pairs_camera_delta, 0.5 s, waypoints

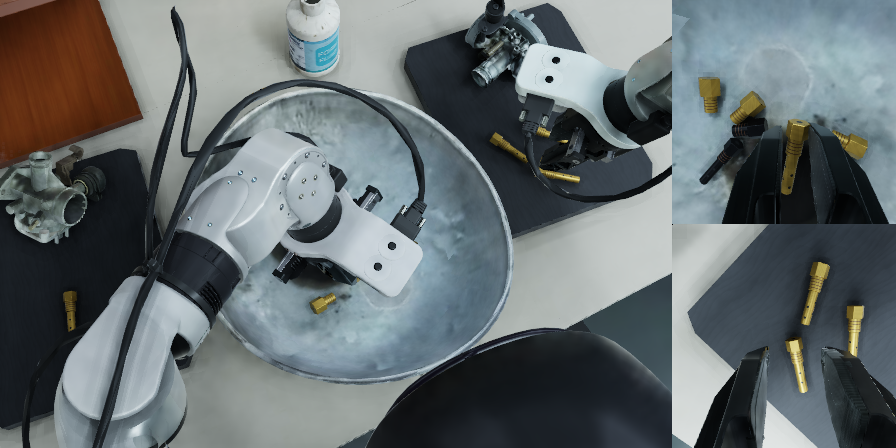R 206 -70 693, -33 21 92, 38 -86 34, 28. L 19 45 676, 33 46 82, -57 79 -21, 12. Camera 690, 0 -37 -93

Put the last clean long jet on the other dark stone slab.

R: position x=-30 y=-1 z=-64 rotation rx=+0.7 ry=-0.2 rz=+0.1 grip=+1 | L: position x=-47 y=-30 z=-56 rotation rx=-0.8 ry=-3.1 rz=-10.6 grip=-12
